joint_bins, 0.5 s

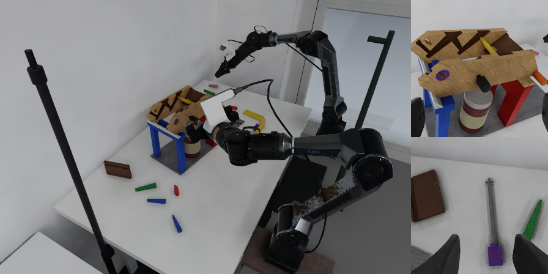R joints -12 115 -91 39 40 -46, 526 -322 155, 63 25 -73, 22 -96 -14, 39. L joints 15 61 -43 -82 53 81, 309 201 294, 75 -59 -29, -55 -81 21, 88. Camera -27 787 775, 38 -68 -63, -87 -49 0

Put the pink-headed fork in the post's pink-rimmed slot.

118 152 109 108 122 142 111 128 128 128 128 128 128 254
